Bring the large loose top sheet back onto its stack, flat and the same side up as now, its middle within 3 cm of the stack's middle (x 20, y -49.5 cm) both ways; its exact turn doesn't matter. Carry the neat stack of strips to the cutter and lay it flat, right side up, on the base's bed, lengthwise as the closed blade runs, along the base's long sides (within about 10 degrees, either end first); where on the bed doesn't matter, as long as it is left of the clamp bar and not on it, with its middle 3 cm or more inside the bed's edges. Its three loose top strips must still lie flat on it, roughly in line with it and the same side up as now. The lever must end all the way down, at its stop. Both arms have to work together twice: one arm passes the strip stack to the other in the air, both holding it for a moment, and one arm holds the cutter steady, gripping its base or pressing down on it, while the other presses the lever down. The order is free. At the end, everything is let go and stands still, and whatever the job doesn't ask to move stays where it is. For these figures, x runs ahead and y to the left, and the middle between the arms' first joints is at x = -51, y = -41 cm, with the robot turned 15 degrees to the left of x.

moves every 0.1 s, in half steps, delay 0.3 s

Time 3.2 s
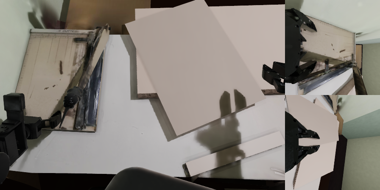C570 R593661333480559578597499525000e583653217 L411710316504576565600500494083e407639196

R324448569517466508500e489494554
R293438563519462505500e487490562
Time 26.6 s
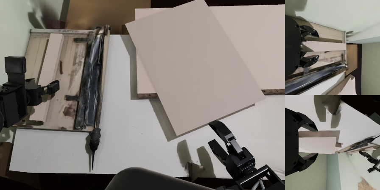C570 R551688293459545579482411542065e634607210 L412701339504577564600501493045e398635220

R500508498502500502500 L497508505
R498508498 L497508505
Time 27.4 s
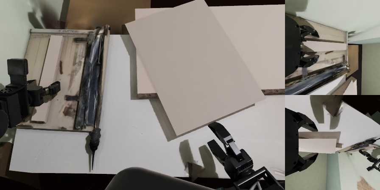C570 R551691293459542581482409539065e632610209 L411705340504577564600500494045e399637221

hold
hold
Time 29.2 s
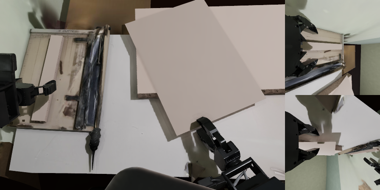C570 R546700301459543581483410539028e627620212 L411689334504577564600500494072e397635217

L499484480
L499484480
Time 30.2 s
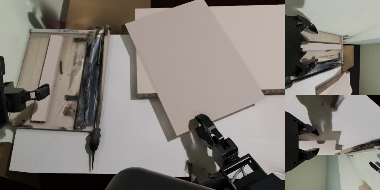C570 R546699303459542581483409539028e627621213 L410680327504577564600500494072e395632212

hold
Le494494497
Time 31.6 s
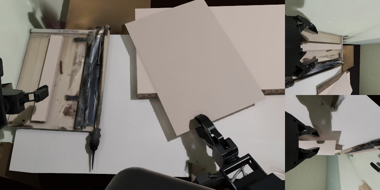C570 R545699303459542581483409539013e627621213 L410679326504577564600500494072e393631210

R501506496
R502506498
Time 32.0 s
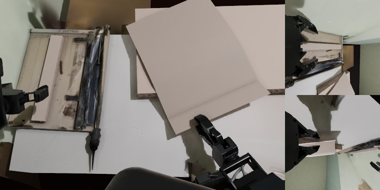C570 R545699303459542581483409538003e627621213 L410679326504577564600500494072e393631210

R506484499
R510474503
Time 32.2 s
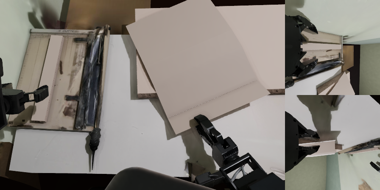C570 R545699303459542581483409538003e627621213 L410679326504577564600500494072e393631210

R524470511
R535468517
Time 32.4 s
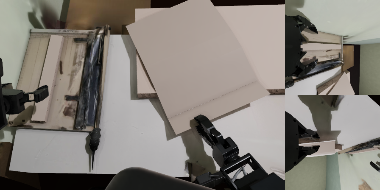C570 R545698303458543580483410539003e628619213 L410679326504577564600500494072e393631210

R550476525
R559480532
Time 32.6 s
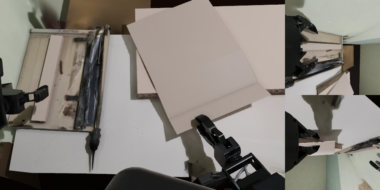C570 R546696303458543580483410540002e629618213 L410679326504577564600500494072e393631210

R568488535
R568490537
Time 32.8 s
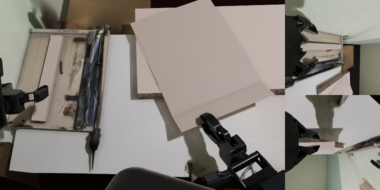C570 R551693304458543580484410540002e631613213 L410679326504577564600500494072e393631210

R566492535
R568492535
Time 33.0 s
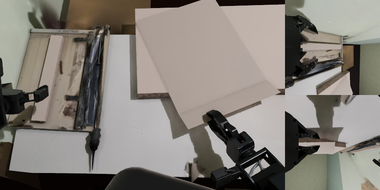C570 R558693307458543580484410540002e633609214 L410679326504577564600500494072e393631210

R542492524
R537494521
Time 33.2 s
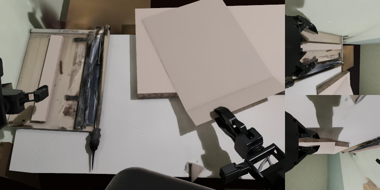C570 R564693310458543580484410540002e634606214 L410679326504577564600500494072e393631210

R535492519
R545492522
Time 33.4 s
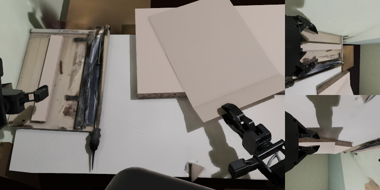C570 R568693312459543580483410540002e635604214 L410679326504577564600500494072e393631210

R527492518
R520494515
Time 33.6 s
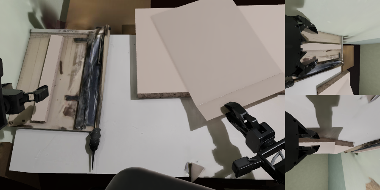C570 R571693313458543580484410540002e635603215 L410679326504577564600500494072e393631210

R520494513
R522494515
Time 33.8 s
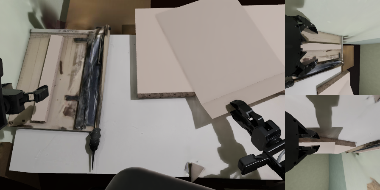C570 R575693315459543580483410540002e635601215 L410679326504577564600500494072e393631210

R520492513
R516492512
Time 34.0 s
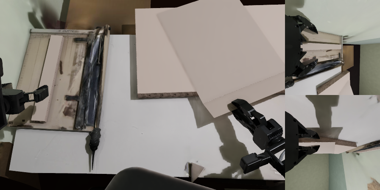C570 R577693315458543580484410540002e635601215 L410679326504577564600500494072e393631210

R516492512
R516494512
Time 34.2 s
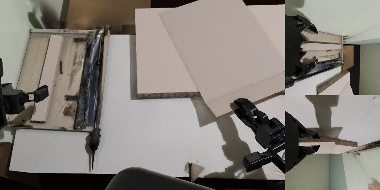C570 R578693316458543580483410540002e635601215 L410679326504577564600500494072e393631210

R516494512
R511494509
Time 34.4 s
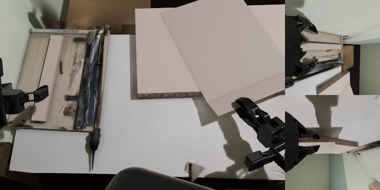C570 R580693316458543580483410540002e636601215 L410679326504577564600500494072e393631210

R505492507
R503492506
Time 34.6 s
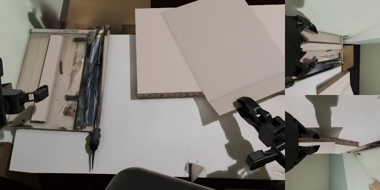C570 R581693317458543580483410540002e636600215 L410679326504577564600500494072e393631210

R503492506
R501492506
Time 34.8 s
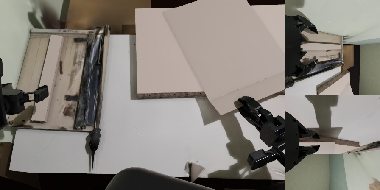C570 R582693317459543580483410540002e636600215 L410679326504577564600500494072e393631210

R501494506
R501494504
R500496502
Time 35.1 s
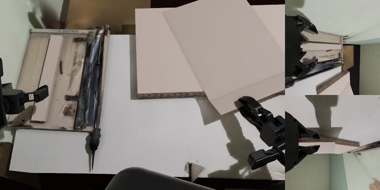C570 R582693317459543580483410540002e636600215 L410679326504577564600500494072e393631210

hold
hold
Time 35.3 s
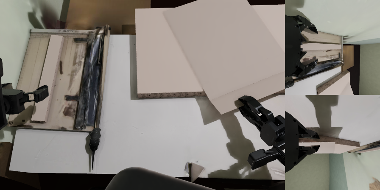C570 R582692318459543580483410540002e636600215 L410679326504577564600500494072e393631210

hold
R500512500500500502527
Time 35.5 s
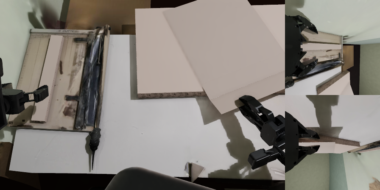C570 R582692318459543580483410539002e636600215 L410679326504577564600500494072e393631210

R500524500500500502527
R499536494500500500522
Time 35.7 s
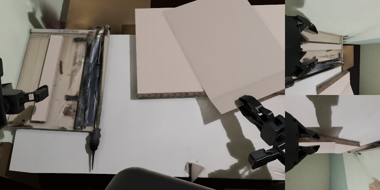C570 R582692318459543580483410539002e636600215 L410679326504577564600500494072e393631210

R501542490500500500510
R509532475
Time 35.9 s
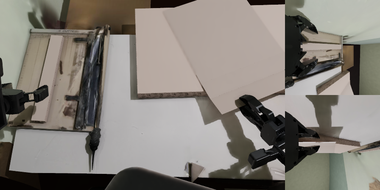C570 R582693318459542581483409539012e635601216 L410679326504577564600500494072e393631210

R515518462
R518508455
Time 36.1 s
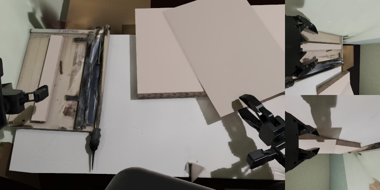C570 R583696318459541581483409538026e635604216 L410679326504577564600500494072e393631210

R516502453
R517474451
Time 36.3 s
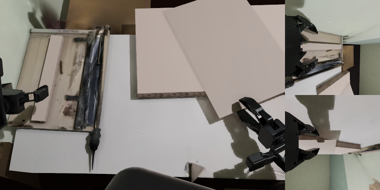C570 R584698316459541581483409538028e634604215 L410679326504577564600500494072e393631210

R519448451
R514428458
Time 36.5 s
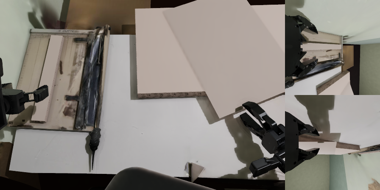C570 R586698311459541581483409538028e636601214 L410679326504577564600500494072e393631210

R509424460
R501454476
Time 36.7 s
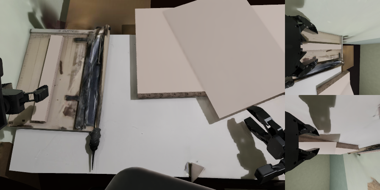C570 R589693307459541581483409538028e637593213 L410679326504577564600500494072e393631210

R496488486
R495504493
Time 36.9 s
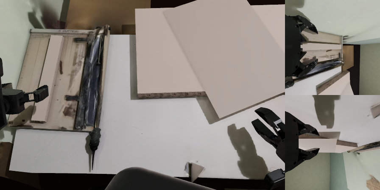C570 R591687304459541581483409538028e638587212 L410679326504577564600500494072e393631210

R499504496
R499504496
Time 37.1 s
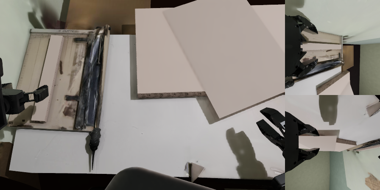C570 R591683302459541581483409538028e638581212 L410679326504577564600500494072e393631210

R499504496
R499504496
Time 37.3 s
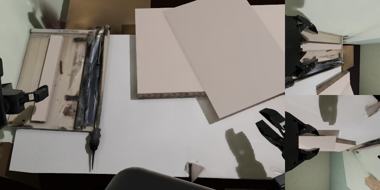C570 R591683302459542581483409538028e638581212 L410679326504577564600500494072e393631210

hold
hold
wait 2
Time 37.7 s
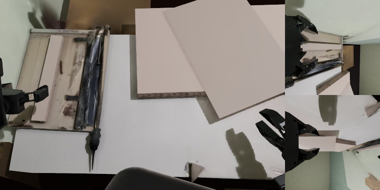C570 R591683302459542581483409538028e638581212 L410679326504577564600500494072e393631210

hold
hold
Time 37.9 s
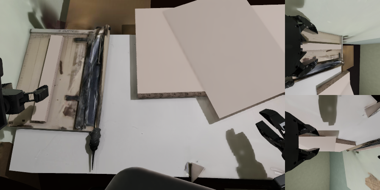C570 R591683302459542581483409539028e638581212 L410679326504577564600500494072e393631210

hold
hold
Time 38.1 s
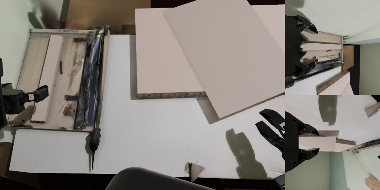C570 R591683302459542581483409539028e638581212 L410679326504577564600500494072e393631210

hold
hold
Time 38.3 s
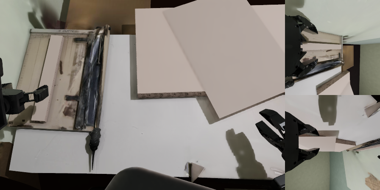C570 R591683302459542581483409539028e638581212 L410679326504577564600500494072e393631210

hold
hold
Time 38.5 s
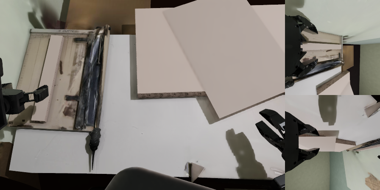C570 R591683302459542581484409539028e638581212 L410679326504577564600500494072e393631210

hold
hold
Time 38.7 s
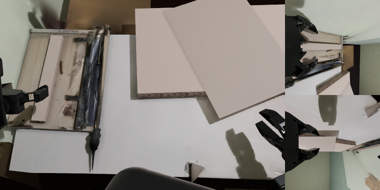C570 R591683302459542581484409539028e638581212 L410679326504577564600500494072e393631210

done
